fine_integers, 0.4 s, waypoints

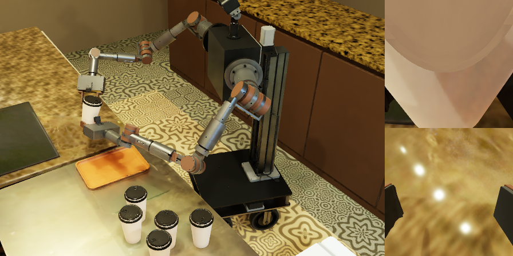R 807 -233 94, 23 66 -71, 95 -32 1, 72. L 811 121 183, 52 -85 -8, -83 -48 -29, 68. Base. Camera 735 1916 1338, -19 -80 -56, -97 23 0
80711,-23264,9417,-20761,-14974,-8579,7168,81086,12149,18340,15913,-12309,17269,6763,0,0,0

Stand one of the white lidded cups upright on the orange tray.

80717,-23261,9425,-20759,-14968,-8574,7198,82535,15275,17279,17196,-8561,18749,6525,-4,2,4
